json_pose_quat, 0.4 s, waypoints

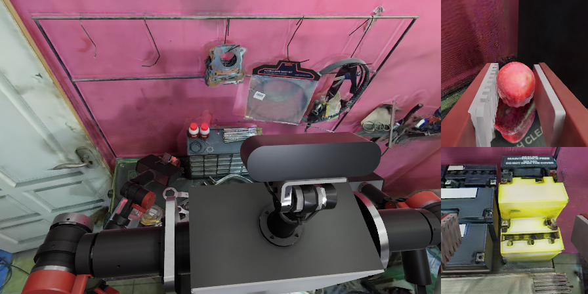R 368 -417 219, 80 -2 -60, -1 -100 3, 70. L 493 218 122, 69 -43 -58, -53 -85 -1, 20. Base. Camera -68 134 1045, 55 -11 -83, -9 -99 6
{"right": {"position": [0.368, -0.417, 0.219], "rotation": [0.014, 0.895, 0.001, 0.446], "gripper": 0.070}, "left": {"position": [0.493, 0.218, 0.122], "rotation": [0.125, 0.854, -0.247, 0.441], "gripper": 0.020}, "base": [0.000, 0.000, 0.000]}

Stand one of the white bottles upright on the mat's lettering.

{"right": {"position": [0.368, -0.417, 0.218], "rotation": [0.015, 0.895, 0.001, 0.446]}, "left": {"position": [0.494, 0.218, 0.122], "rotation": [0.125, 0.855, -0.248, 0.439], "gripper": 0.046}}
